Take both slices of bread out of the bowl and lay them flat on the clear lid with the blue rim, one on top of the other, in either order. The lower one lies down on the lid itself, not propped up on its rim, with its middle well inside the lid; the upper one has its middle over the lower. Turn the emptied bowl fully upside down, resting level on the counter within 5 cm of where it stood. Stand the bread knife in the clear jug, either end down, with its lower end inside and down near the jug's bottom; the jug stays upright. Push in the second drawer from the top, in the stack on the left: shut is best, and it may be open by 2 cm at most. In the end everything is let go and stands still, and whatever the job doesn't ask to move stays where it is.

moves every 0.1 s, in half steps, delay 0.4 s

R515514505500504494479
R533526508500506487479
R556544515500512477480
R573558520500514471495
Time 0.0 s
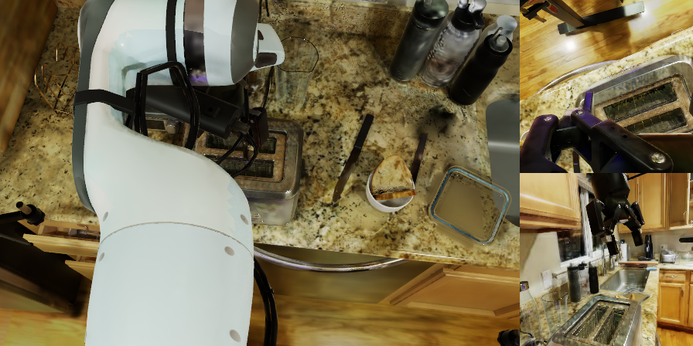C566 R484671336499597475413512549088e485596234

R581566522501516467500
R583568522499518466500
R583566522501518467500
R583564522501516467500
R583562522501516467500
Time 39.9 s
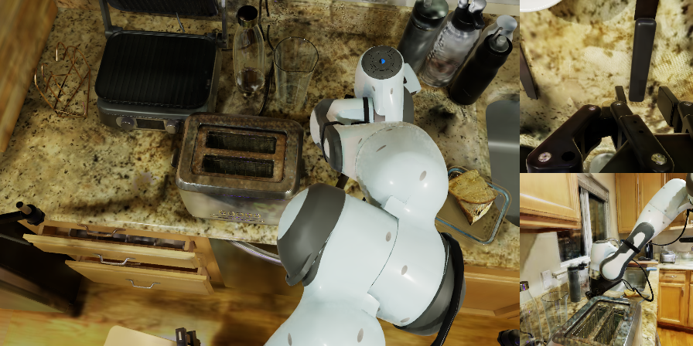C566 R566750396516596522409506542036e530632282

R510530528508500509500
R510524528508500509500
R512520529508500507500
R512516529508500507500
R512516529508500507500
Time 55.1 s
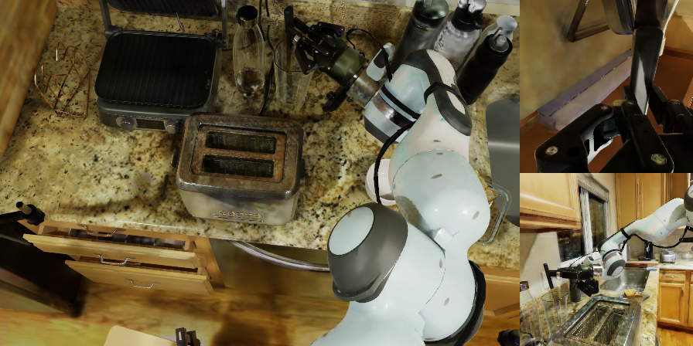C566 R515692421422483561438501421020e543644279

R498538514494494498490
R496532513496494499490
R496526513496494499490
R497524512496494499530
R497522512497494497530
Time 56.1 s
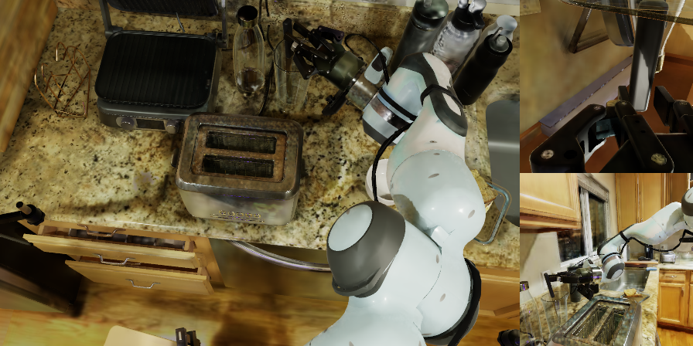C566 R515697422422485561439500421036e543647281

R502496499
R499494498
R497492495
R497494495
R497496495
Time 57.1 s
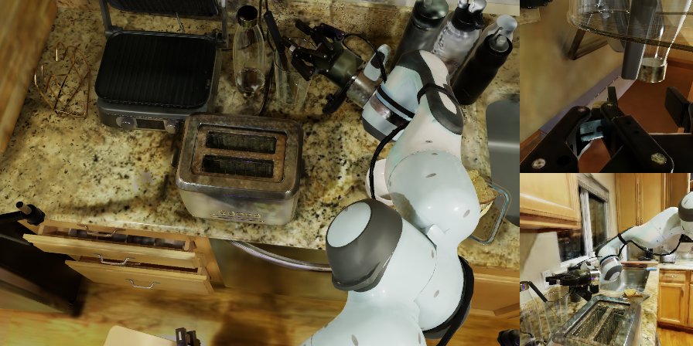C566 R514699424421486559440500420050e544651283

R500498494
R500500494
R498500493
R497500495
R497500495
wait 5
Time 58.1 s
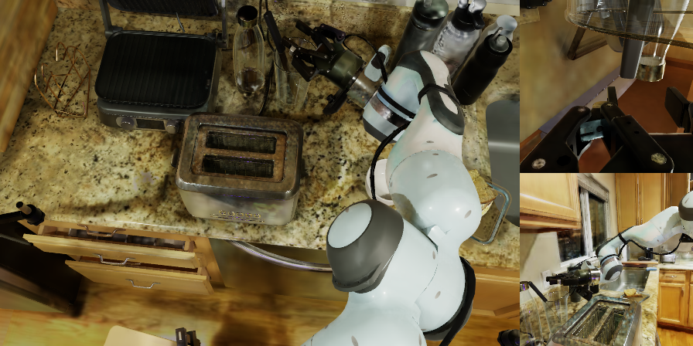C566 R514699423420486559441500420050e544650282

R519504487
R539506474
R559514457498504499476
R573522444494506498476
R576526435493508496477
R553522447493506496493
R547524447490508493500
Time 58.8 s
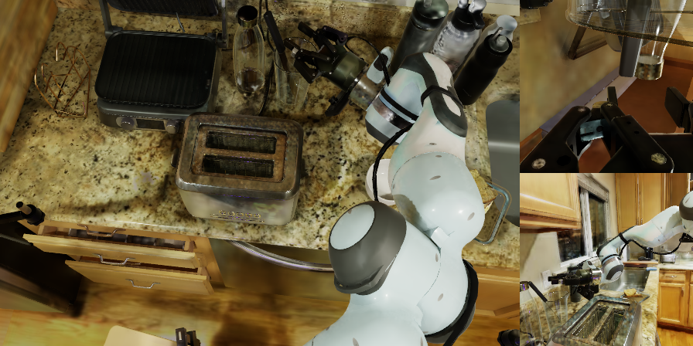C566 R517700422421486559440499420050e545650281

R544530448486512490500
R550538444483516487500
R542532456487514488500
R547530453487518488500
R553532455486520490500
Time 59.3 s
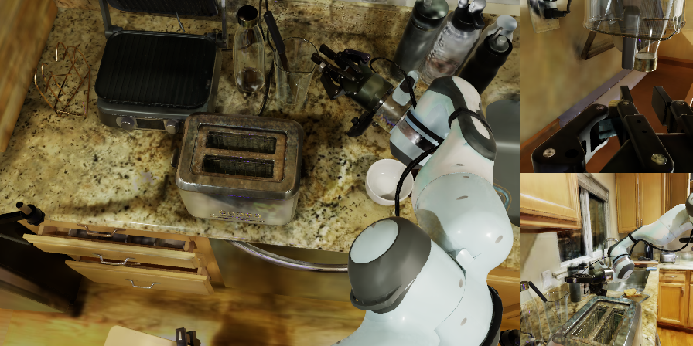C566 R530704412424490564436495423026e549646274

R560536451484522489500
R551526463488520490500
R555524462488522490500
R557524461488524490500
R563528456487524488500
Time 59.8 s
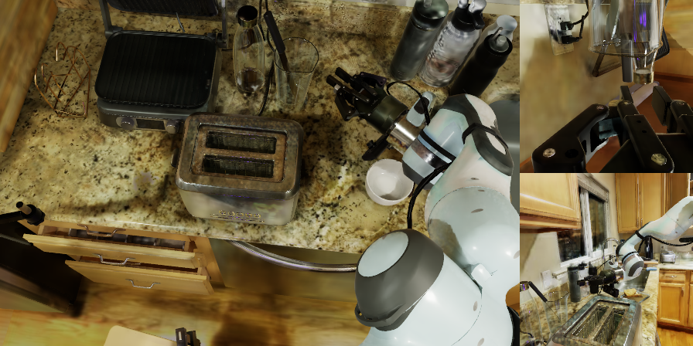C566 R539711402428502570430491429026e549639267

R552520465490520491500
R556520465490522491500
R559522463488522490500
R567528457487524488500
R556518466490520491500
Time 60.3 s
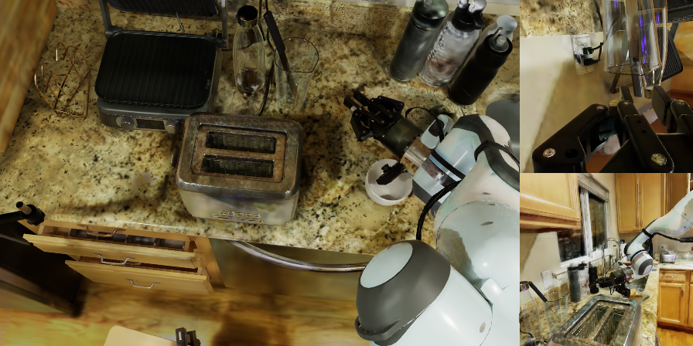C566 R548718393436512576424488437026e549633262

R558516465490522491500
R561518464490522491500
R566524459487524488500
R555516468490520491500
R558516467490520491500
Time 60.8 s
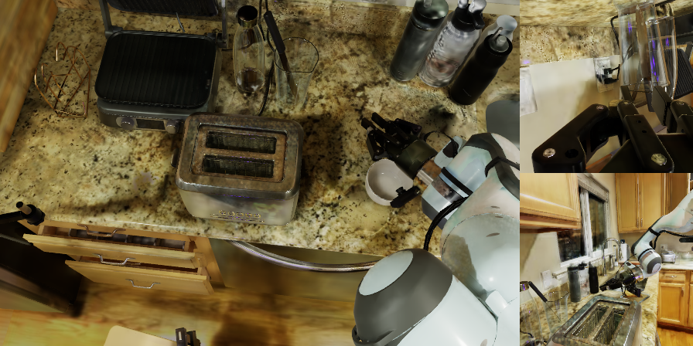C566 R559725383445524580416486447026e547628258

R560518466490522491500
R568522460486524490500
R557514471490520491500
R555512470492518491500
R551510475492518491500
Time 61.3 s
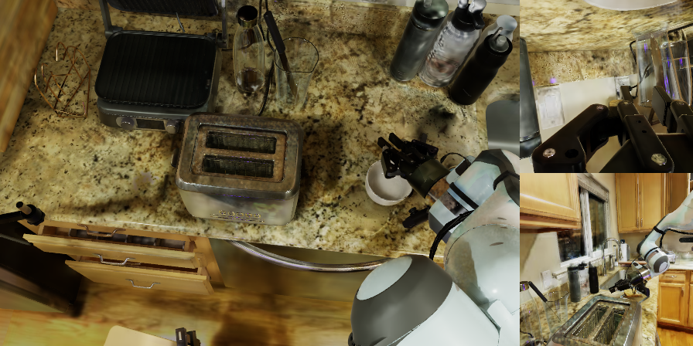C566 R569731373456535582410486458026e545624255

R550512477492518493500
R545508482493516494500
R539504487495514494500
R533500493497514495500
R527500502499512498500
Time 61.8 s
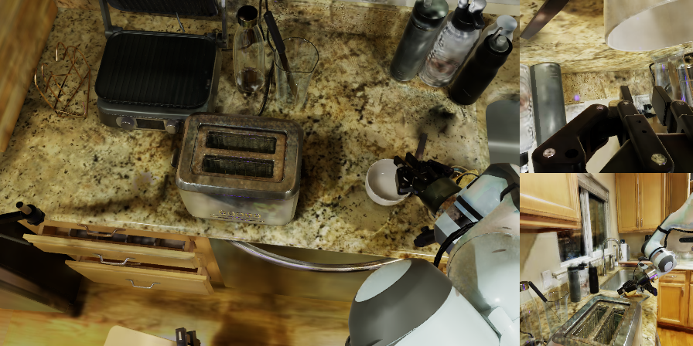C566 R579737365466545582406487468026e544622253

R519500508501508498500
R516502511502506499500
R515506513502506499500
R517510513502506499500
R516510515503506497500
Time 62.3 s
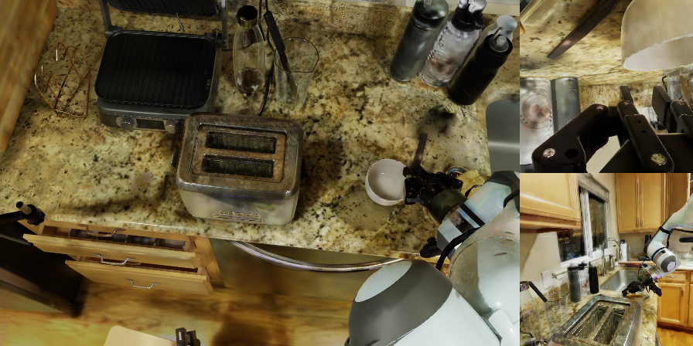C566 R584741360472550582404488474026e544622253

R516508517505506497500
R515504521505506497500
R514502523505504497500
R514502523505504497500
R514502523505504497500
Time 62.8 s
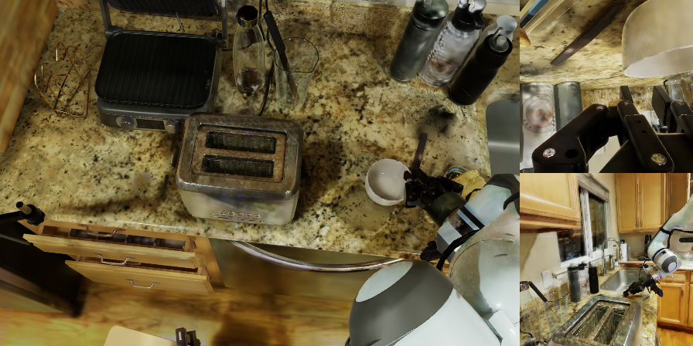C566 R585743358473551581404488475026e544622253

R512502522505502497500
R511504520
R510504515
R509504511
R507502506
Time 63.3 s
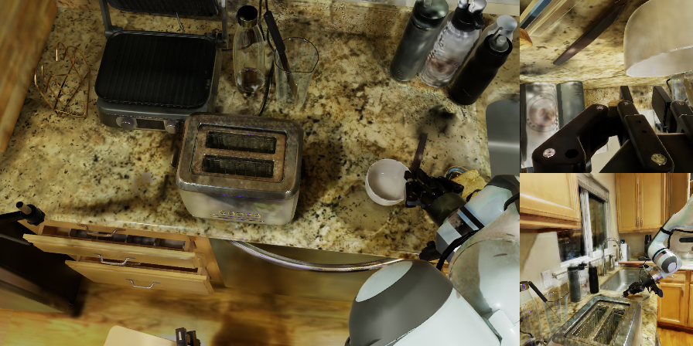C566 R585743359474551582403488477026e544622253

hold
hold
R499496498
R497496497
R497496497
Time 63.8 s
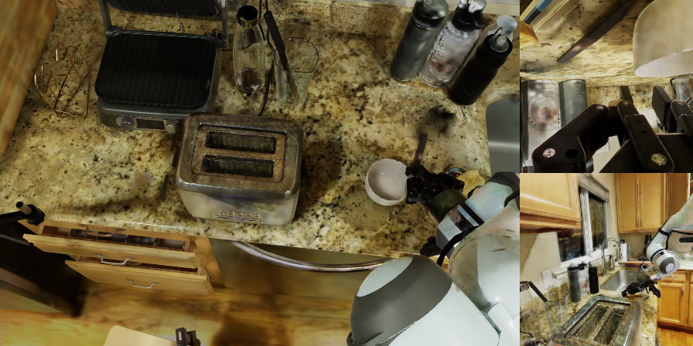C566 R586743361475550583403489477026e545624254

R497496497
R497496497
R497496497
R497496497
R497496497
R494516505
R494536513
R494548515
R495558517
R499552516
R506540514
R511526512500502500492
R512516510501502498492
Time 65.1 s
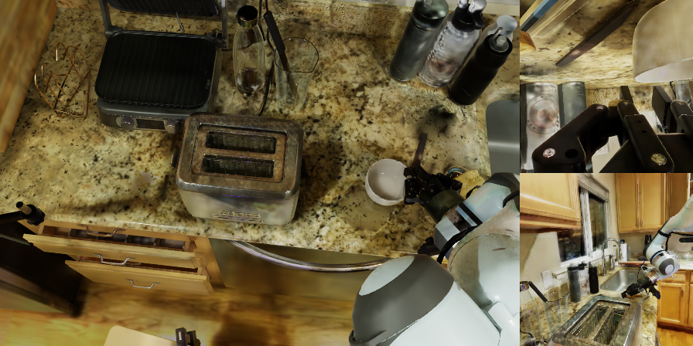C566 R585746361474550583403489477026e546625255

R510510509501502498475
R508510509501502498482
R508510509500502500483
R504512507500500500494
R505512506500500500494
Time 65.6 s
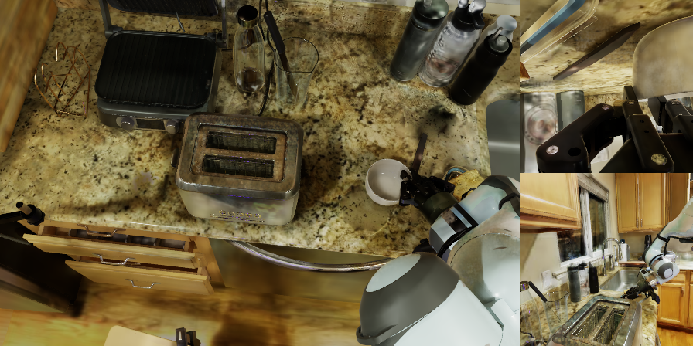C566 R585750362474550583403489477018e548628256

R503512505500500500494
R500512500
R499512498
R497512497
R497512497
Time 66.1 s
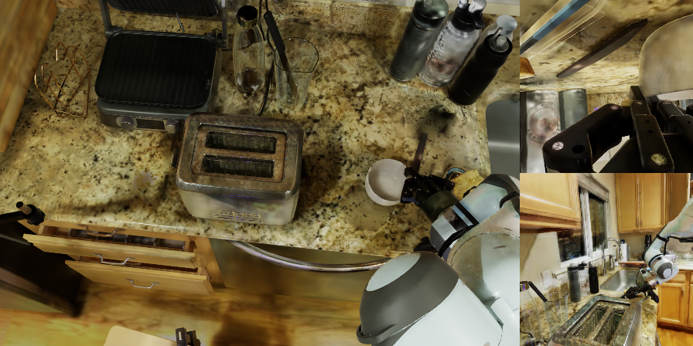C566 R586750363475549583403490477007e548629257

R497494497
R497476497
R497450497
R497424495
R497424495493510517494
R495430494488518534494
R488442492479536565494
R484456489471548590494
R481464486467558605494
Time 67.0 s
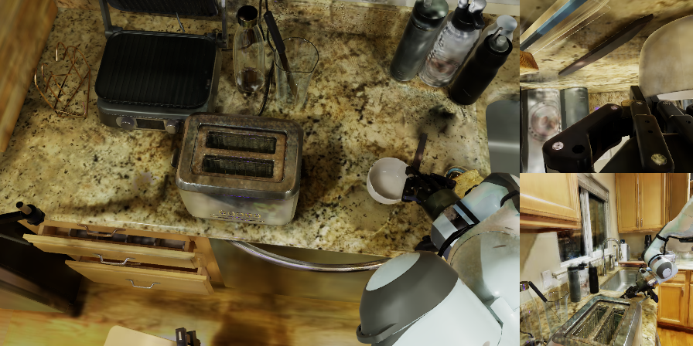C566 R587749364476549584403490478007e548628257

R483464487467562611494
R483462487467564613494
R485458487466566615494
R484456489467568618494
R486454490467568618494
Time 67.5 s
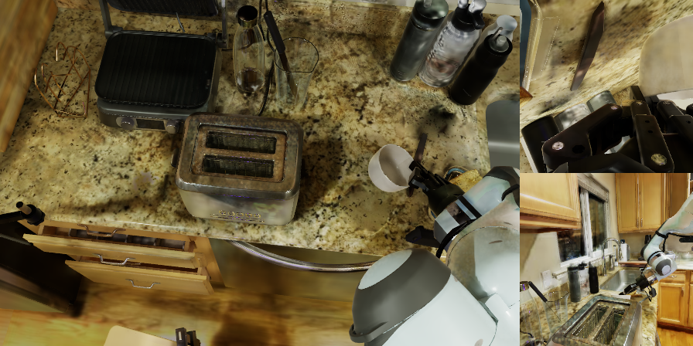C566 R588746365476550583416447508007e546626257

R486454490468568616494
R486452490468568616494
R486452492470568616494
R486452492470568616494
R486452492470568616494
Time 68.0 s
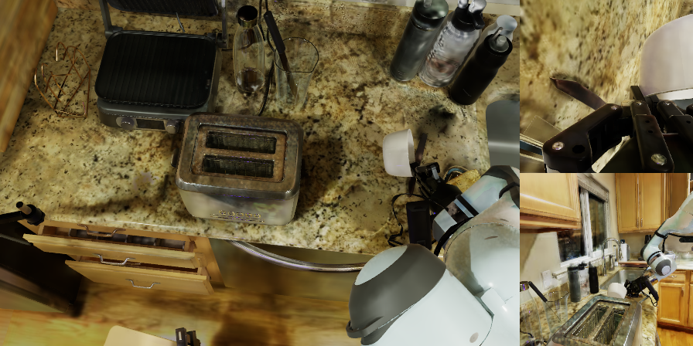C566 R587747365476551582484414548007e545626258

R486452492470568616494
R488452492473562605494
R488452492476556595494
R472450490486538569494
R457450489496524549494
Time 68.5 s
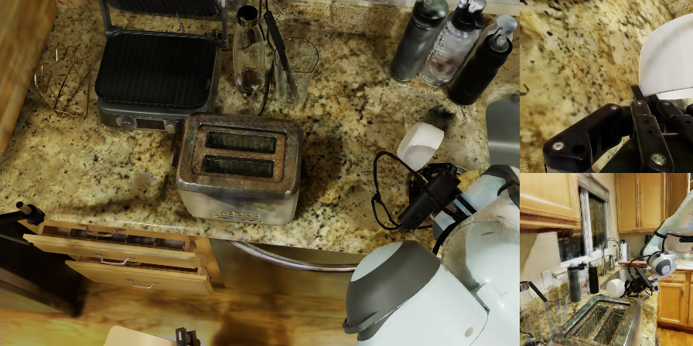C566 R587747364476551582564444553007e544626259

R429448485506518542494
R406448479510516543494
R415448477509512534494
R408448473509512534494
R406444472512514537494
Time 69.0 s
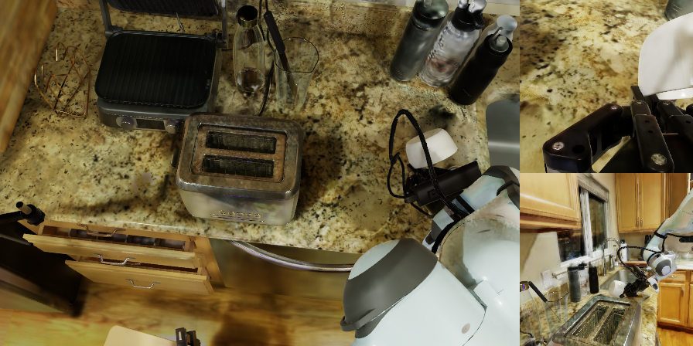C566 R586747365476550583593487535007e544626260

R418442474511512533494
R413452468511512533494
R410458465513514533494
R412460466514514531494
R409468463514512529494
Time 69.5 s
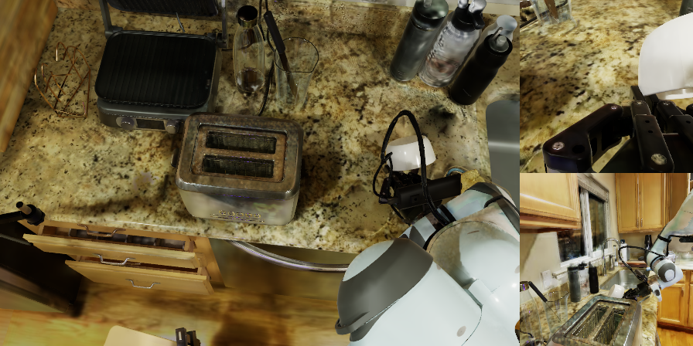C566 R571747364474540588597507525007e542624259

R417472463514510525494
R427474466513510520494
R448472472513508514494
R463478479512506510494
R473482486510504507494
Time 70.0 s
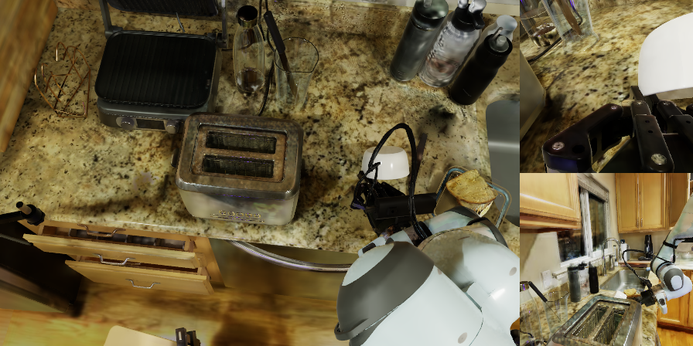C566 R557749361475531592595525517007e542623258

R480486490510504507494
R482486490510504507494
R484488489508502507494
R485492487507502504494
R487498488505500504494
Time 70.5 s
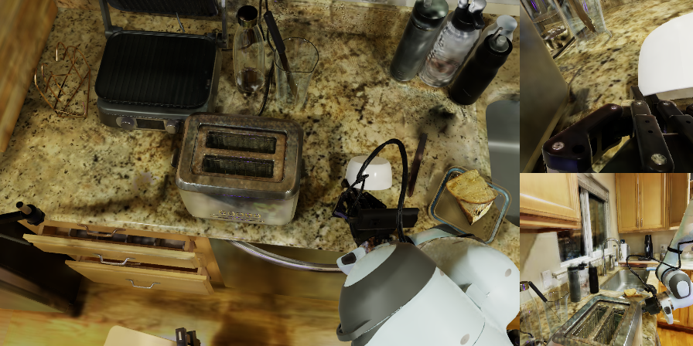C566 R549751357477527593594532514007e542623258

R487504488
R487510488
R489510488
R489508488
R489508488500500506494
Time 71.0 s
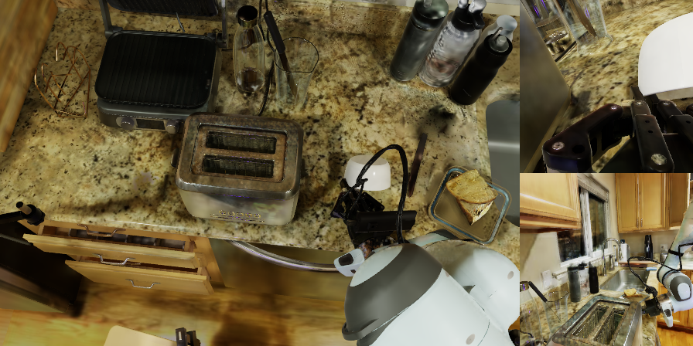C566 R548752358478524594594532514007e544625258

R491506489
R491506489
R491504489
R491504489
R492502491
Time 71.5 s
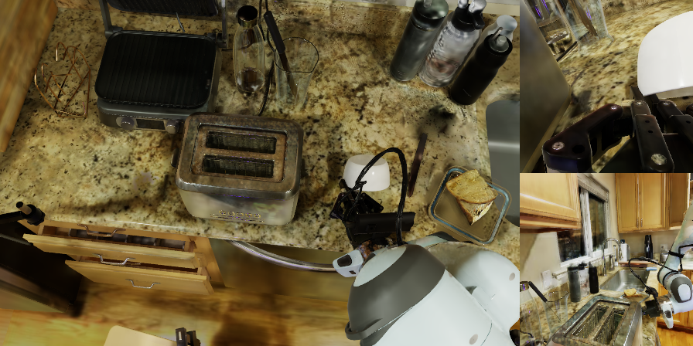C566 R548752358478523595594531515007e545626258

R492502491
R492502491
R492502491
R492502491
R492502491
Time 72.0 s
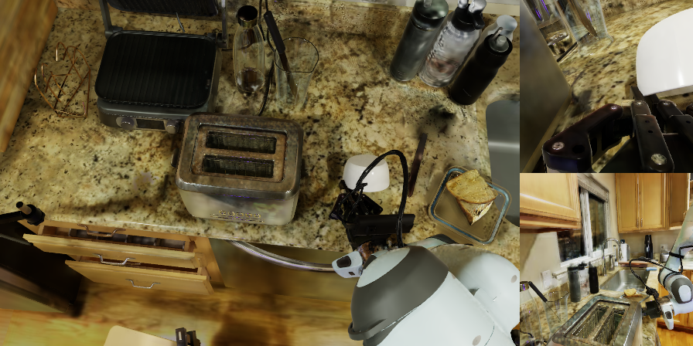C566 R548753357478522595593533514007e546627258

R492502491
R492502493
R493502494
R495500496
R495500496
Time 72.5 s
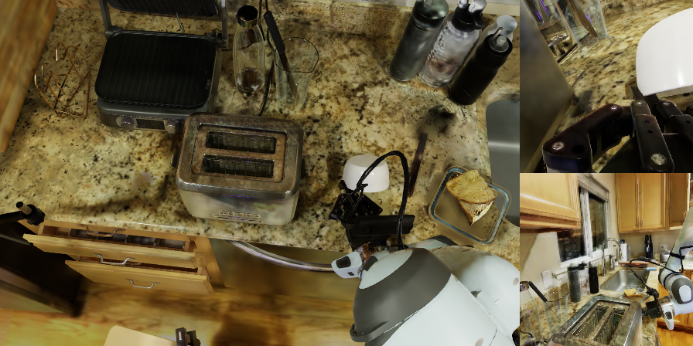C566 R547753357478522595593533514007e546627257

R495500496
R495500496
R495500496
R495500496
R497500497
R497500497
R497500497
R497500497
R501502496
R506504495
R506508495
R505512497
R505514497
R505514497
R507514498
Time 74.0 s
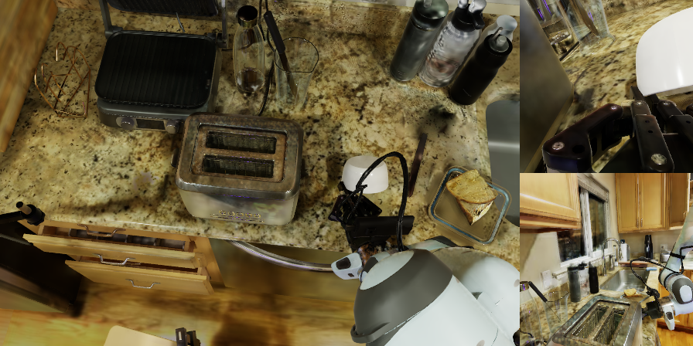C566 R547753356477522595593533515007e546627257

R507514498
R507514498498500501539
R507514498498500501539
R507514498498500501539
R508498507504500499526
R513482514507500498513
R515474519507500496500
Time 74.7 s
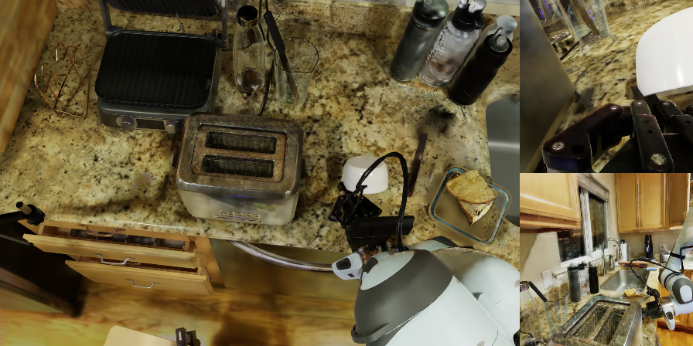C566 R547754356477523595593534514013e547627257

R511474518507500496500
R507480512506500495500
R498488506
R496494501
R494496498
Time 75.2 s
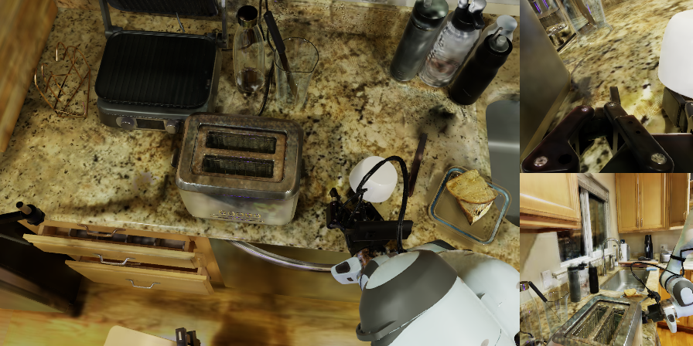C566 R547757355477523595593535513046e548629257

R497496497
R499496496
R504500493492500498500
R507504490485502495500
R511510483471502493500
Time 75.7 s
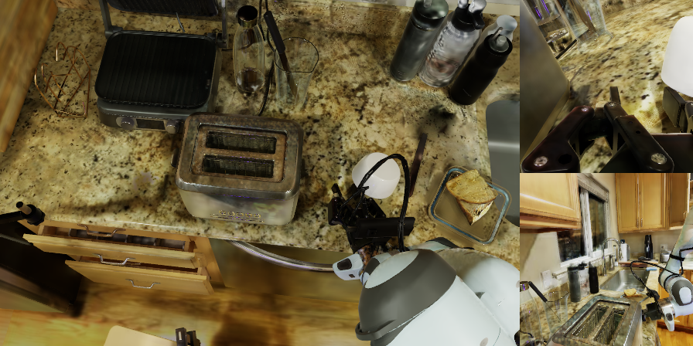C566 R548755356477522595593534514046e548629257

R517512478461502493500
R519508470460502494500
R520504462464504496500
R518502447473504498500
R514506431480504503500
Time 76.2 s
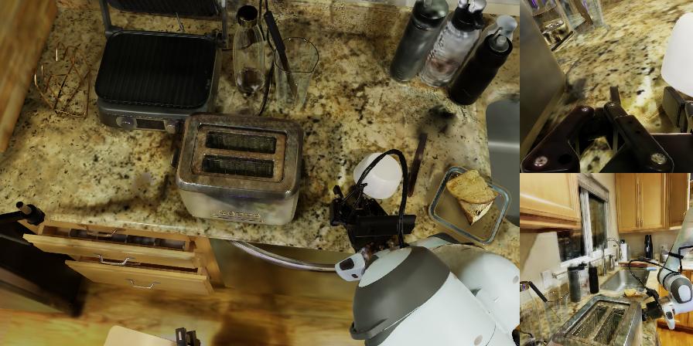C566 R549757355477529593594531513046e545626258

R513510420488502505500
R512512416492502506500
R512502418496502507500
R510492424498502508500
R507466433498502508500
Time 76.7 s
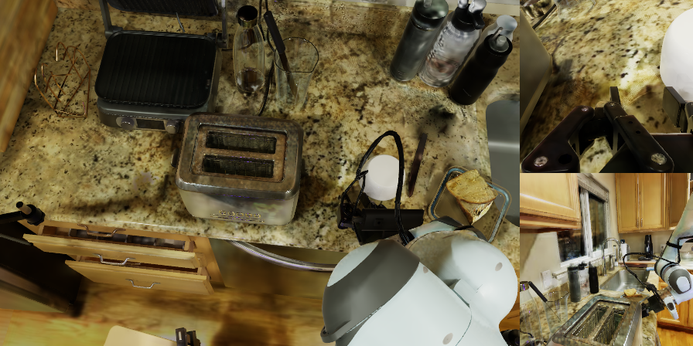C566 R553756349480545587596528508046e538619257

R504442445498502506500
R500426458498502506500
R498418466
R493438473498502506500
R494464479498502506500
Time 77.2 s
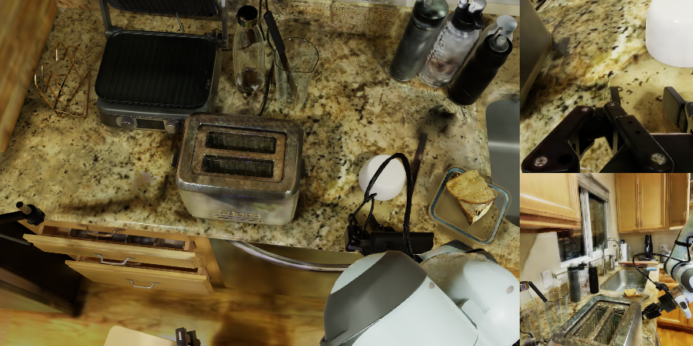C566 R557756337480547586596528507046e536616253

R493486481498502506500
R492502485498500508500
R495508488498500508500
R497506491498500508500
R500506492
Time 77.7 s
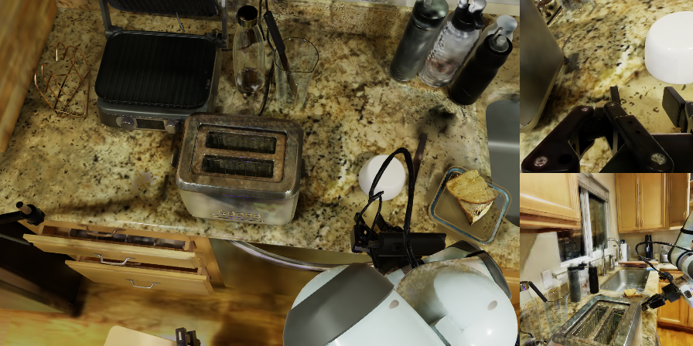C566 R557744334481547586596527506046e527608249

R501504496
R501504498
R499504502
R499504504
R499504504
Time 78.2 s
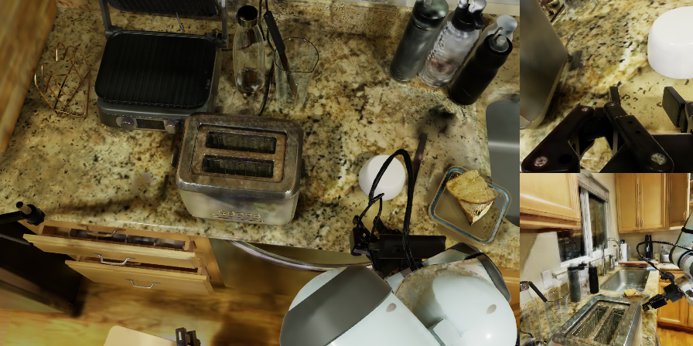C566 R556744332480547586595530506046e526607248

R499504504
R501504502
R504504501
R504504501
R506502502
